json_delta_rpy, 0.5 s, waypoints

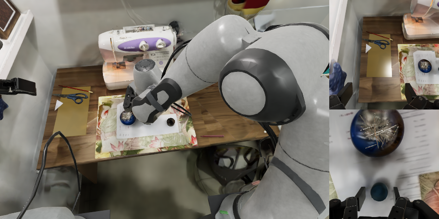R 450 -2 26, 1 0 -100, 98 -20 1, 52. L 352 354 392, 48 -2 -88, -2 -100 1, 88. Camera -18 6 817, 54 -9 -84, -13 -99 3

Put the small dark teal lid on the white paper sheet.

{"right": {"position": {"x": -23.8, "y": -43.0, "z": 88.3}, "rotation": {"roll": -0.2, "pitch": 0.4, "yaw": -0.4}, "grip": 1.00}}
